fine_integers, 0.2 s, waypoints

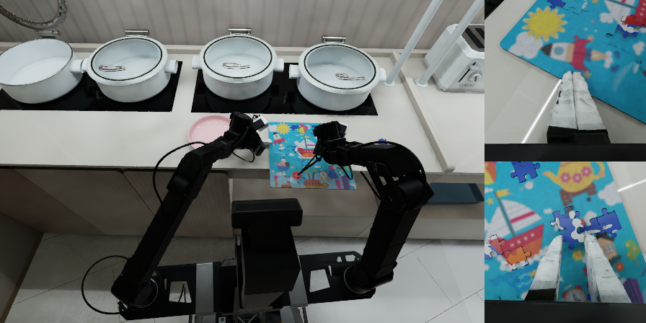R 408 -308 48, 60 -31 -74, -46 -89 0, 26. L 489 -102 15, 36 -79 -50, -91 -41 -1, 0. Camera -113 44 809, 54 -4 -84, -6 -100 0
40813,-30763,4818,27057,-6558,10394,2571,48927,-10203,1452,19594,-12752,11317,0

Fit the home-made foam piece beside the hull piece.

41358,-24216,4320,28401,-3535,10870,1934,48927,-10202,1451,19579,-12750,11342,0
